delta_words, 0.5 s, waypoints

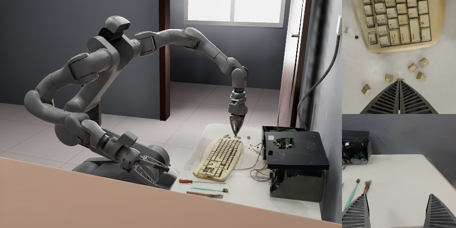R -39 699 1221, 85 43 -30, -34 0 -94, 119. L 362 802 1894, 0 100 0, -88 0 47, 0. Base. Camera 831, 0 34 94, 100 0 0

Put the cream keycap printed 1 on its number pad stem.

R down 1 tipaway 0 L left 3 down 3 away 6 tipright 1 B500500500
